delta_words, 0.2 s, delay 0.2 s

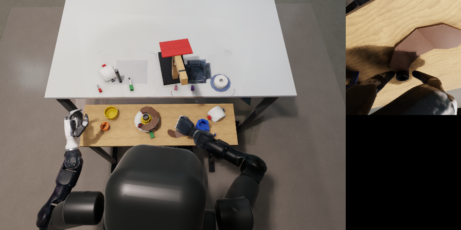R 67 1162 401, 11 89 45, -92 -7 38, 26, tips -1 89 168, 6 138 173, -6 102 117, -26 105 118, -44 107 116. L -391 941 391, 62 -22 75, -78 -14 60, 25, tips -6 82 181, -5 130 185, 9 98 122, 27 101 123, 45 104 119. Camera 1085, 0 93 37, 100 0 0

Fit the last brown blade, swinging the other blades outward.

R up 1 away 1 tipaway 0 close 26t500502499i500497499 L right 0 tipaway 0 open 6t500501500i500499500
